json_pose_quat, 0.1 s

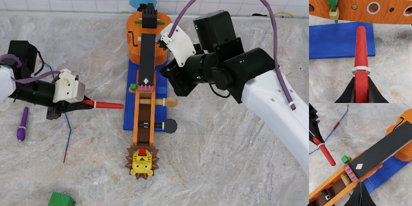R 412 -25 210, 38 60 -70, 79 -61 -10, 0. L 384 159 98, 5 -83 -56, -99 2 -11, 11. Camera 1 8 841, 47 -2 -88, 1 -100 2
{"right": {"position": [0.412, -0.025, 0.210], "rotation": [0.208, -0.836, -0.390, -0.324], "gripper": 0.000}, "left": {"position": [0.384, 0.159, 0.098], "rotation": [0.300, 0.598, -0.648, 0.363], "gripper": 0.011}}

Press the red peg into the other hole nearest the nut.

{"right": {"position": [0.431, 0.001, 0.175], "rotation": [0.151, -0.824, -0.465, -0.288]}, "left": {"position": [0.365, 0.138, 0.100], "rotation": [0.352, 0.607, -0.620, 0.351], "gripper": 0.000}}
